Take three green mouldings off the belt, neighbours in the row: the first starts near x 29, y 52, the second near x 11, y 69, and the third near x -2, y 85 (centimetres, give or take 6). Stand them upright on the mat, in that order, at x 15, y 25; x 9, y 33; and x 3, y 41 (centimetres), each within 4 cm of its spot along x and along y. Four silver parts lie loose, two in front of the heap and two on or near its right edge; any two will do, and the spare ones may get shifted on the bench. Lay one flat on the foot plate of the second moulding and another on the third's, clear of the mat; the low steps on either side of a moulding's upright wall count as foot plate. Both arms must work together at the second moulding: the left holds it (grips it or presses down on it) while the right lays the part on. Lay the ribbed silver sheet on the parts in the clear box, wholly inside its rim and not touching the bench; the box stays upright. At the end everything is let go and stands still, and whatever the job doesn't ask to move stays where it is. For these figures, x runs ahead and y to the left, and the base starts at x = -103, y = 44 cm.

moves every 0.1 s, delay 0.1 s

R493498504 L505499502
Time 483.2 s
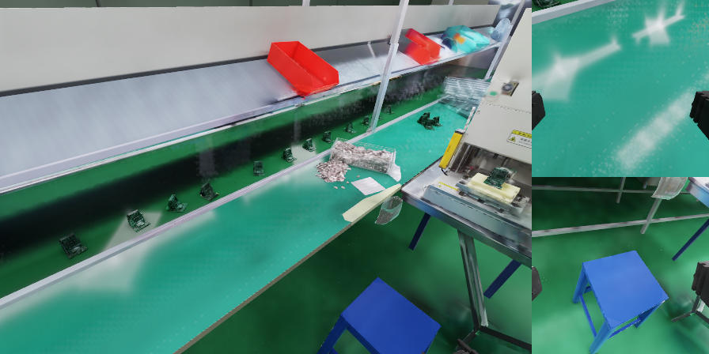C535 R606665313497547588595473518081e627635165 L394658296499545589600503499082e400622143 E500534

R483498508499501502500 L510499504
R471494515498502504500 L516498505498499500500
R463492521498502504500 L521496507
R455489526498502505500 L529494510498499499500
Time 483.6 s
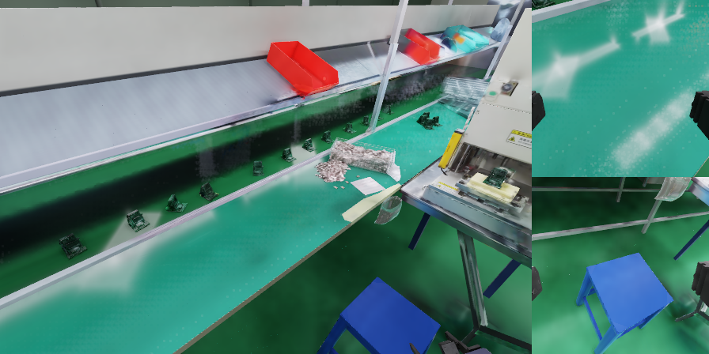C535 R597662319498549587596475516081e615640171 L401656297498546589600503500082e406624145 E500534

R448487529498503505500 L534494512497499499500
R446486529498503505495 L538492514498499499495
R446485530498502506495 L540492514498499499495
R446485530498502506500 L540492514497499499500
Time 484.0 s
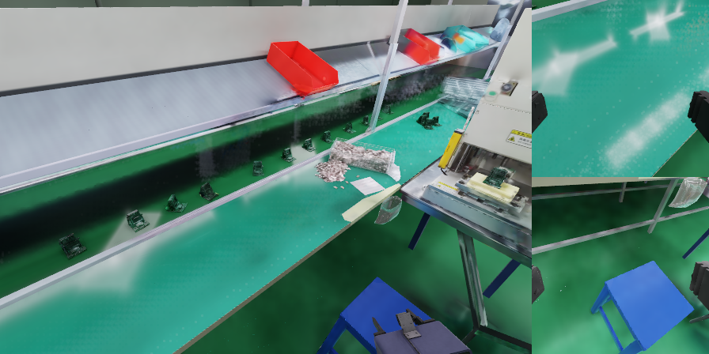C535 R576657332499551586598482512078e588644185 L417652303497549587600502502078e421627152 E500534

R446485530498503505500 L540491514497499499500
R446485530498503505500 L541491514498499499500
R445485530499502506500 L541492514497499499500
R445484530499502506495 L541492514497499499494e518506523
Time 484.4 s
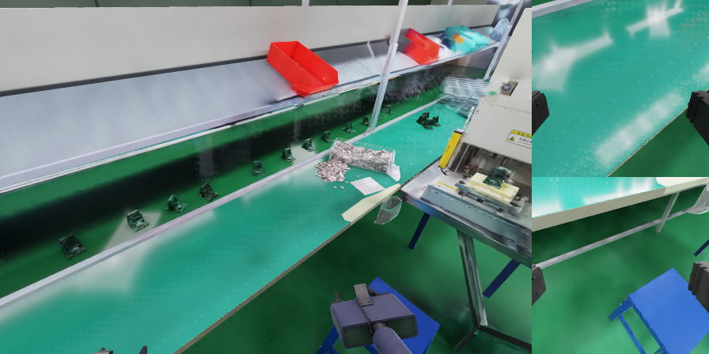C535 R554652344500554584599488508077e561639200 L434649309496553585600501504078e437628161 E500534

R445484531498502505495 L542491514498499499494e509510524
R445483530498502505500 L537492513498500500500
R446483529498502505500e478483537 L535493513497499499500
R468489517499501503500e504502527 L520496507e510501513
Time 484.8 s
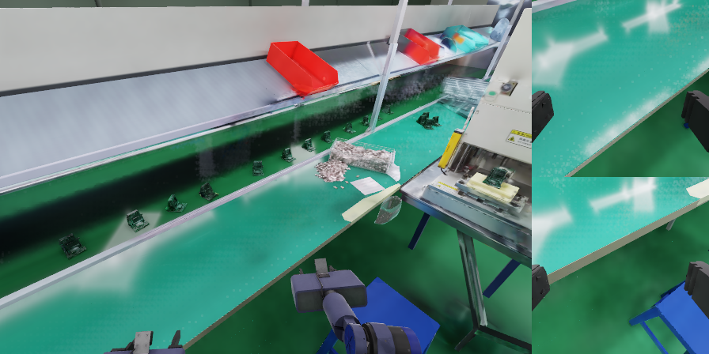C535 R531646357499556583600497504073e545630212 L450645314496556583600500505073e445629169 E500534

R475490514500500501500 L515496505e504503509
R482494509e497496513 L509499503e497506508
R491496502e509505509 L503500501e494506505
R481495509499501502500 L509500503
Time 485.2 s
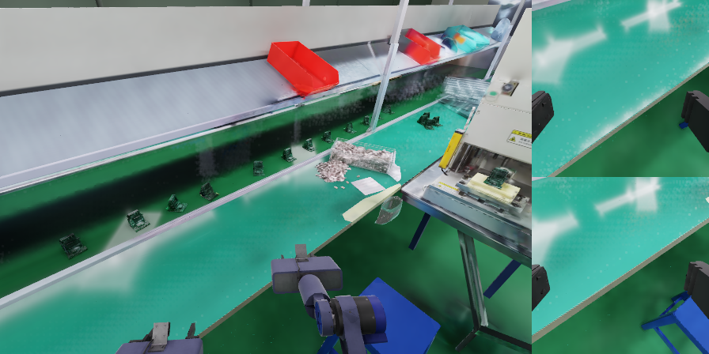C535 R525644362500557582600497502073e544629221 L455644316496556583600500505073e447629173 E500534

R481495509e497495514 L509500503e500504509
R484493507e505501514 L508499503499500500500
R491498503e504502508 L505500502e495507509
R488496504 L507500502
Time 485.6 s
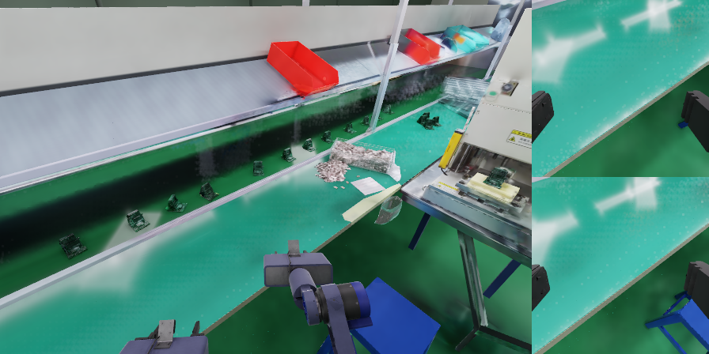C535 R520643364499557582600498502073e545629225 L458643317496556582600500505073e447631175 E500534

R490497503 L504500502
R494498501e504502505
R496498500e505503504
R497499499
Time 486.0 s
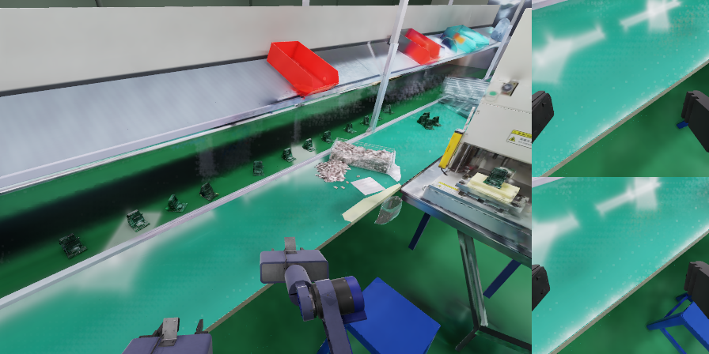C535 R519642365499557582600499502073e545629227 L459643317496556583600500505073e446631176 E500534

R496499499
R496499499
R498499499
hold
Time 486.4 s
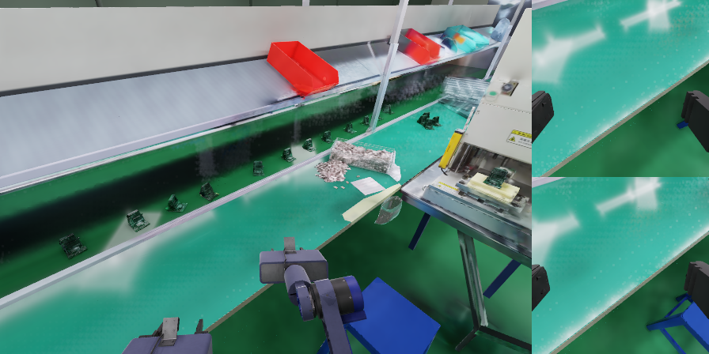C535 R518642365499557582600499502073e545629227 L459643317496556582600500505073e446631177 E500534

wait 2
B505501500
B510501501
B514502501
B517502501
B518503500
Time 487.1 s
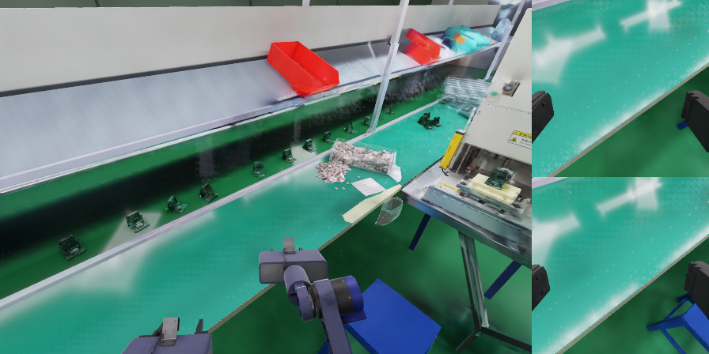C535 R518642366499557582600499502073e545629228 L459643318496556582600500505073e446631178 E500534

B519503500
B519504501
B519504501
B519504501
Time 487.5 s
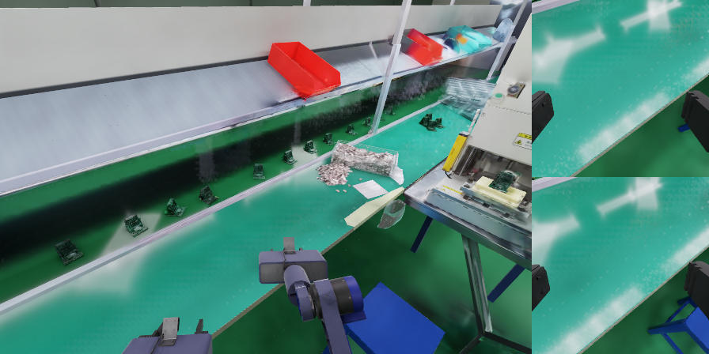C535 R512641370498557582600499503073e541629232 L453643321495556582600500506073e442631181 E500534

B519503501
B518503501
B518503501
B518503501
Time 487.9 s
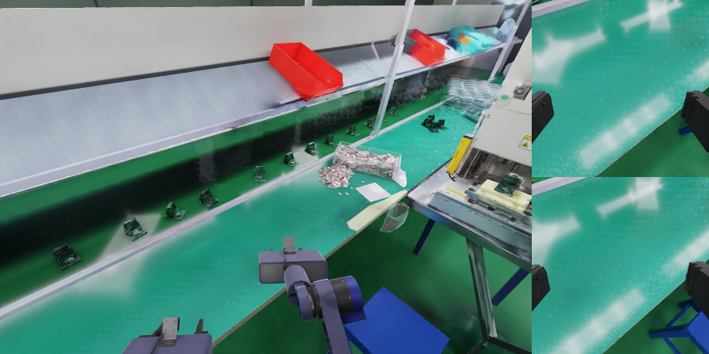C534 R513643367499557582600499503073e541630229 L454644319495556582600500506073e442633178 E500534

B519503501
B519503501
B519504501
B519504501
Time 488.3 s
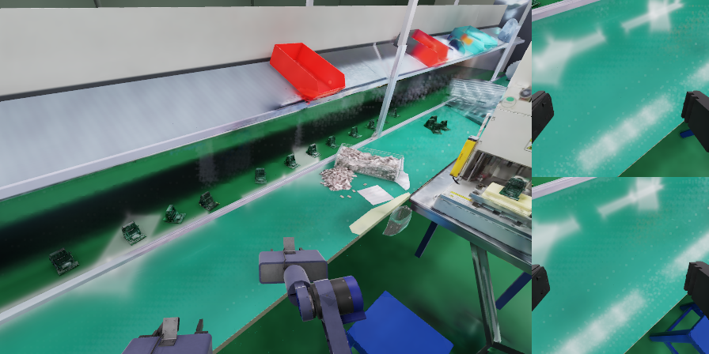C535 R514644368497557582600499504073e544631230 L456645319494556582600500507073e446634178 E500534

B519504501
B519503501
B519503501
B518503501
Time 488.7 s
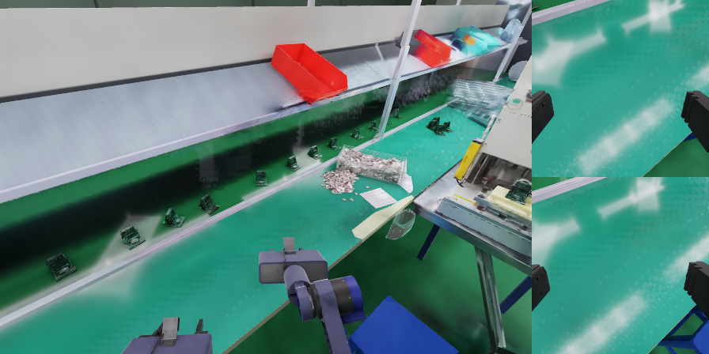C535 R509643370498557582600499504073e538630232 L450644321495556582600500507073e440632180 E500534

B518504501
B518504501
B519504501
B519503501
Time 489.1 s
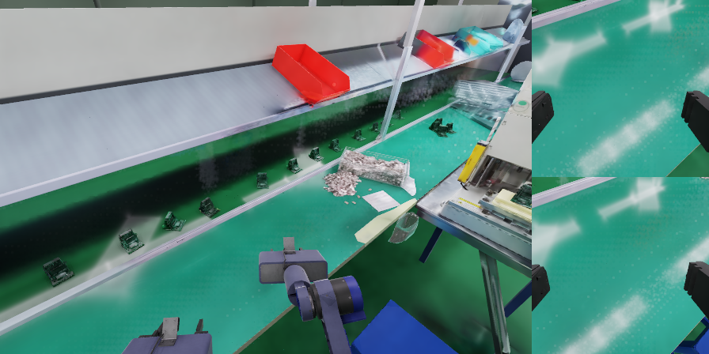C534 R513642368498557582600499504073e542629230 L454643320495556582600500507073e443631179 E500534

B519503501
B519503501
B519503500
B519504501
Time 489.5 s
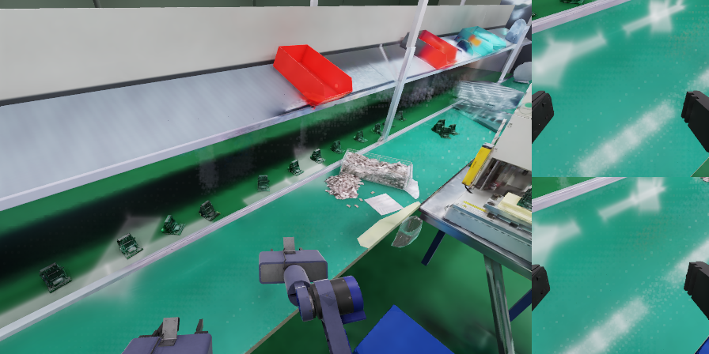C535 R513644367498557582600499503073e541632229 L454646319495556582600500506073e443634178 E500534

B518504501
B518504501
B518503501
B519503501
